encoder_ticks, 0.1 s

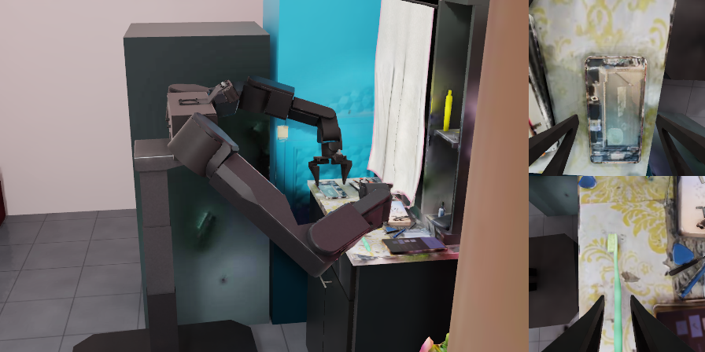R joints -49 28 50 -78 -61 48 69, 580 -77 39, 5 53 -85, 99 -12 -1, 30. L joints 82 -47 -100 61 49 -68 -29, 601 320 34, 0 -26 -97, -100 -3 1, 92. Torso joints 140. Base. Camera 2 -1605 787, 18 92 -34, 98 -19 0
1492,2366,2615,1159,1359,2595,2838,30,2980,1517,910,2738,2607,1279,1719,92,140,0,0,2048

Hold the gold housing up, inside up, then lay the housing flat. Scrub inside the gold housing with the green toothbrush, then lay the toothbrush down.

1465,2389,2615,1133,1300,2593,2873,32,3023,1510,893,2758,2687,1278,1654,93,140,0,0,2049
